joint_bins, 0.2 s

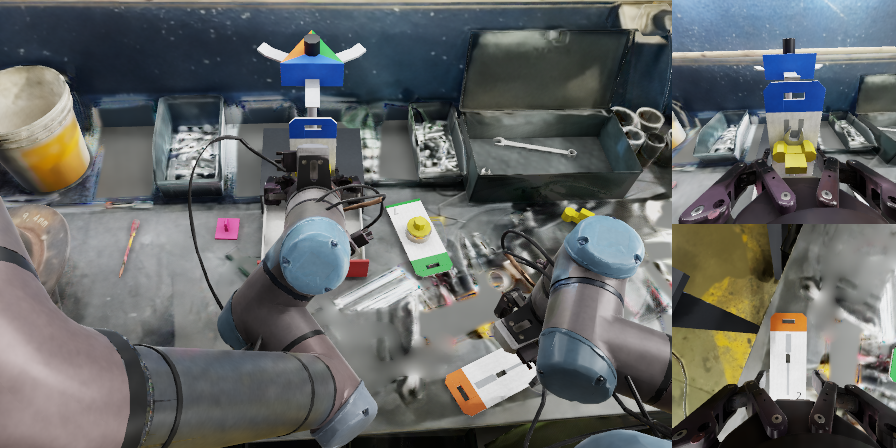R joints 66 -98 144 -136 -89 42, 339 -313 42, 0 1 -100, 91 42 0, 74. L joints 34 -67 122 -187 -45 143, 597 1 167, 85 1 -53, 1 -100 0, 70. Camera 5 3 847, 59 -4 -81, -3 -100 3

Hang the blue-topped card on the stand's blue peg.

128 128 128 128 128 128 218 130 126 124 132 126 130 175
